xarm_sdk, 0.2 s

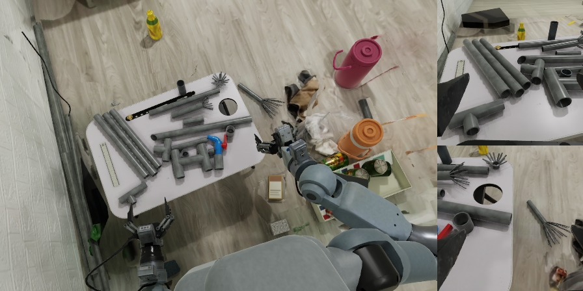R 425 -230 371, 80 8 -59, 14 -99 5, 101. L 309 208 392, 96 -13 -23, -14 -99 1, 101. Camera 125 40 1393, 27 -9 -96, -31 -95 0
right.set_servo_cartesian([425.4, -230.0, 370.7, 175.3, -53.9, 11.8])
right.set_gripper_position(850)
left.set_servo_cartesian([309.3, 208.1, 392.0, 178.4, -76.9, -6.4])
left.set_gripper_position(850)

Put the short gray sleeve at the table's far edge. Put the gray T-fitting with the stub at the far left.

right.set_servo_cartesian([427.5, -224.2, 368.5, 175.6, -53.5, 10.6])
right.set_gripper_position(792)
left.set_servo_cartesian([309.6, 212.0, 386.9, 177.8, -75.4, -4.3])
left.set_gripper_position(792)
